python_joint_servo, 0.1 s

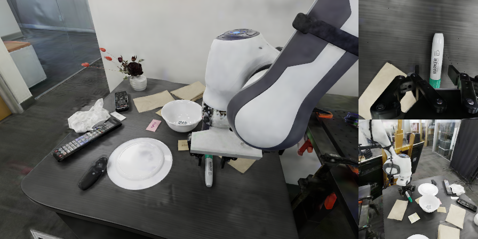R joints 36 41 -17 -131 45 166 63, 475 97 19, 0 0 -100, 100 8 0, 58. Camera 503 438 441, 15 -76 -63, -98 -20 2
arm.servo_j([0.633, 0.718, -0.303, -2.278, 0.790, 2.895, 1.098])
arm.gripper.move(0.058)

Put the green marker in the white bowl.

arm.servo_j([0.622, 0.743, -0.296, -2.257, 0.792, 2.902, 1.091])
